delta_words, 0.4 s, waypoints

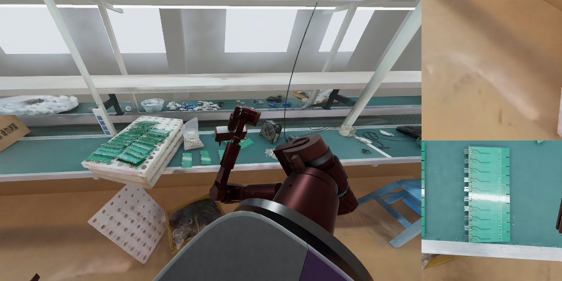R 96 502 667, -5 90 43, 99 0 12, 78. L -732 761 86, -56 63 54, 68 -2 73, 92. Base. Head -46 34. Camera 646, 0 58 81, 100 0 0

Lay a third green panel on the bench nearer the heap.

done
